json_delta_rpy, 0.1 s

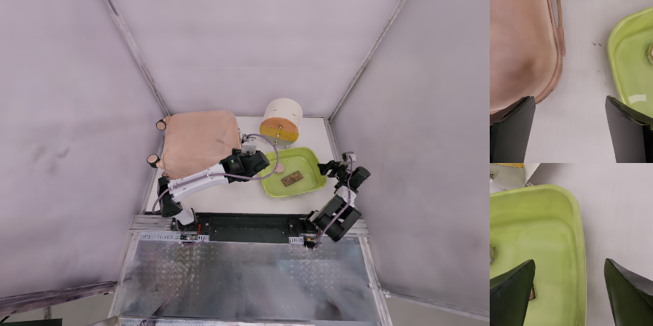R 304 -405 132, 93 27 -25, 21 -95 -22, 64. L 247 26 253, 83 -1 -55, -5 -100 -5, 65. Camera -165 19 969, 49 1 -87, 2 -100 0

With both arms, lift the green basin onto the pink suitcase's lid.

{"left": {"position": {"x": -1.7, "y": -7.2, "z": -7.4}, "rotation": {"roll": -1.1, "pitch": 0.0, "yaw": 1.1}, "grip": 0.74}}
